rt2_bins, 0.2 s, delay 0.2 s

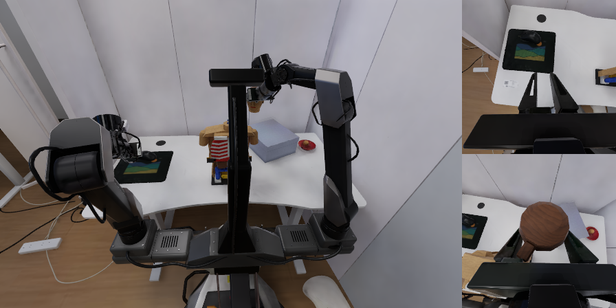R 429 -103 358, 79 14 -59, 18 -98 0, 69. L 238 382 227, 75 11 -65, 14 -99 0, 23. Camera -367 25 673, 79 -2 -61, -3 -100 0

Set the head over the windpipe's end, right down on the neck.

0 101 154 138 128 127 150 106 128 128 128 128 128 128 187
